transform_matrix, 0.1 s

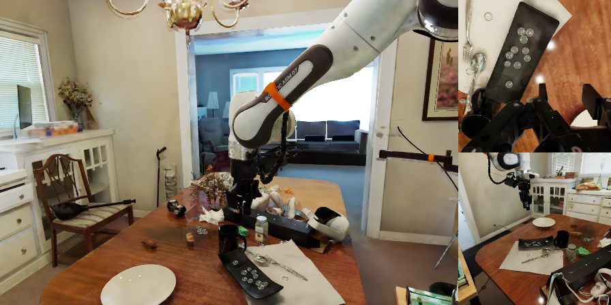R 518 -102 267, 2 1 -100, 16 99 1, 44. Camera 223 552 592, 45 -87 -19, -89 -46 -1
matrix: -0.987 0.158 0.018 0.518 0.158 0.987 0.011 -0.102 -0.016 0.014 -1.000 0.267; gripper: 0.044

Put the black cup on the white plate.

matrix: -0.988 0.141 0.069 0.584 0.141 0.990 -0.007 -0.169 -0.069 0.002 -0.998 0.233
